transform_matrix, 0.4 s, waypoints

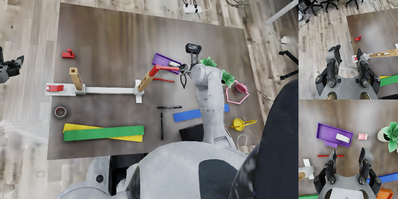R 511 -216 100, 53 -7 -85, -8 -100 2, 74. L 434 490 270, 82 -16 -56, -19 -98 0, 47. Camera 141 208 875, 24 -26 -94, -6 -96 26
right matrix: 0.844 -0.084 0.529 0.511 -0.058 -0.996 -0.065 -0.216 0.533 0.025 -0.846 0.100; gripper: 0.074
left matrix: 0.548 -0.187 0.816 0.434 -0.103 -0.982 -0.156 0.490 0.830 0.002 -0.557 0.270; gripper: 0.047

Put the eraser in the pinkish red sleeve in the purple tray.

right matrix: 0.939 -0.091 0.331 0.538 -0.078 -0.996 -0.053 -0.269 0.334 0.024 -0.942 0.094; gripper: 0.064
left matrix: 0.549 -0.185 0.815 0.434 -0.102 -0.983 -0.155 0.490 0.830 0.002 -0.558 0.270
